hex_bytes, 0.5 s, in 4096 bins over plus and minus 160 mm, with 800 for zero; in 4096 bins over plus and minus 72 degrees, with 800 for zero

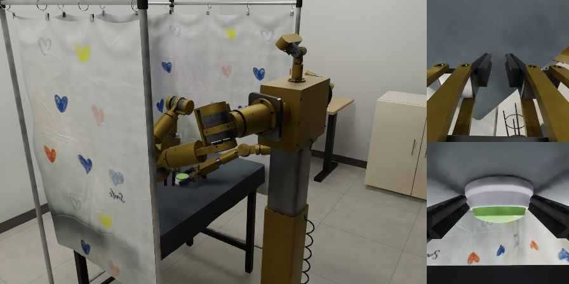R -179 865 1786, -89 45 -3, 3 -1 -100, 90. L -198 755 1535, -7 100 3, 100 7 7, 23. Camera 875, 0 34 94, 100 0 0

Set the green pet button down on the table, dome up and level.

74D7B9552800800800001800800800800800800BCB
